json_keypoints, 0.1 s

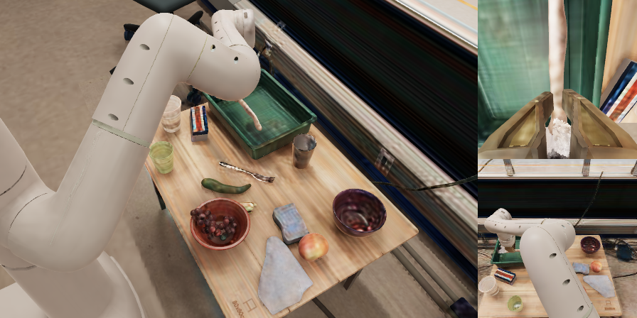R 674 246 118, 2 0 -100, -100 6 -2, 19. Camera 168 -568 917, 35 55 -76, 85 -53 0
{"arm": {"points": [671.2, 246.1, 238.1, 693.6, 244.4, 118.6, 654.6, 246.9, 117.6]}}

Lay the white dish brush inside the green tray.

{"arm": {"points": [672.1, 246.2, 234.9, 684.9, 244.8, 115.2, 665.0, 246.0, 114.7]}}
